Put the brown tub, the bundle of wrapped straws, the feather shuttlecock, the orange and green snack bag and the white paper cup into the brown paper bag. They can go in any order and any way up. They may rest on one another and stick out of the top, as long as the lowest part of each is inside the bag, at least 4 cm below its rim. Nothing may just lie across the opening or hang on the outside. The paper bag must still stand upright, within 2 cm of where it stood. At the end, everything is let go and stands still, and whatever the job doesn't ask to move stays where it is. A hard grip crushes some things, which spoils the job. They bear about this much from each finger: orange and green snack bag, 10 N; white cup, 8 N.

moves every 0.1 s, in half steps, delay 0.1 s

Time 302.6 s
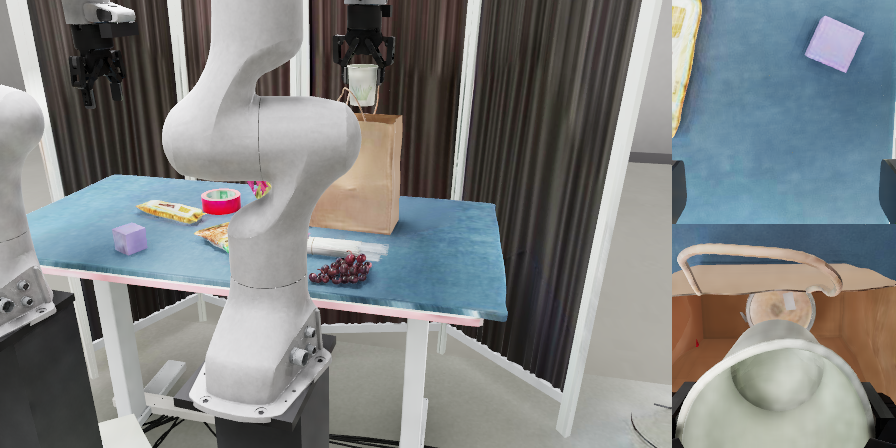C522 R516542565500600501595501470067e482464451 L379551543503600502476502403085e346469428

R499498496
R501498496
R501498496
R501498496
R505522495
R509544496
R509574494
R509596494
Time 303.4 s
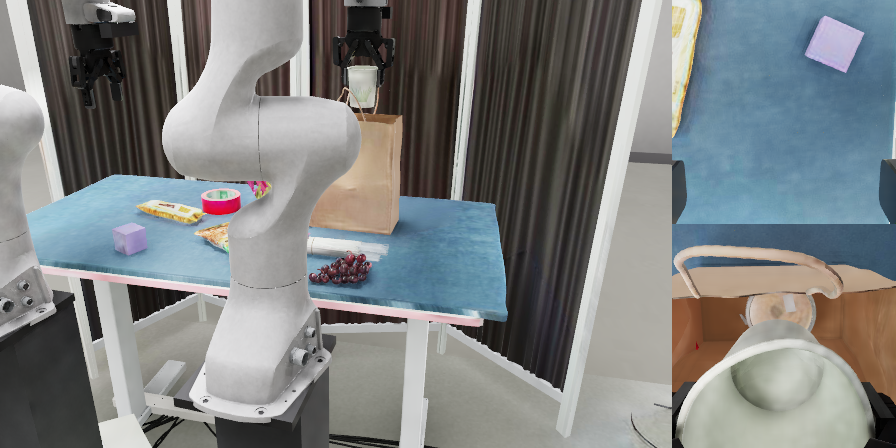C522 R516543565500600501595501469067e482464451 L379551543503600502476502403085e346469428

R507590494
R505594497
R504596499
R504584499
R502590500
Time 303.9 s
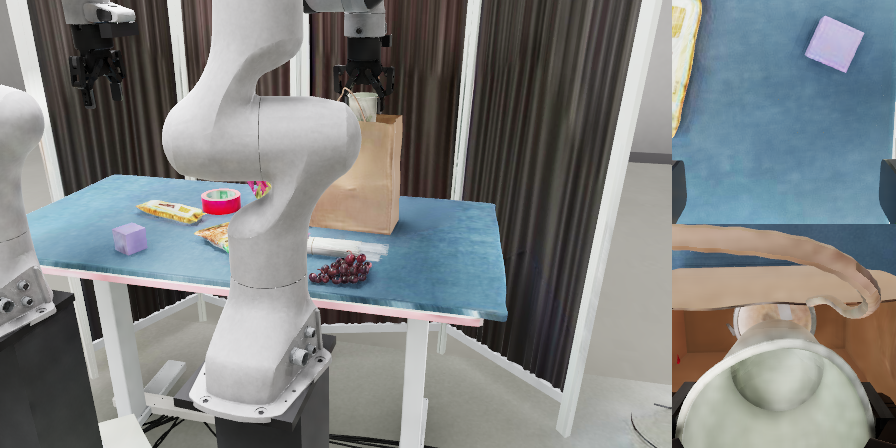C522 R517558565501600501595499469067e482465454 L379551543503600502476502403085e346469428

R502594500
R500584500
R500584500499496504500
R498578500499496506500
R497572503501496506500
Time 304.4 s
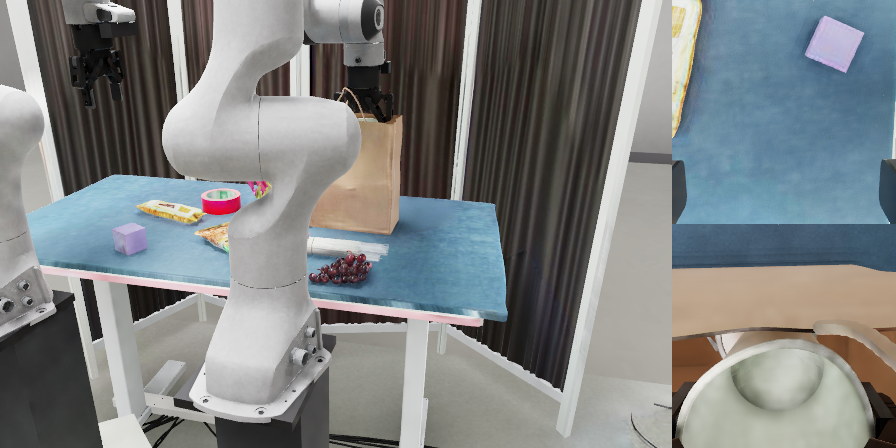C522 R518573564503600500595497469067e482466459 L379551543503600502476502403085e346469428

R497562503502496508500
R497554503502496508500
R497546503502496508500
R497538503502496508500
R497536503502496508500
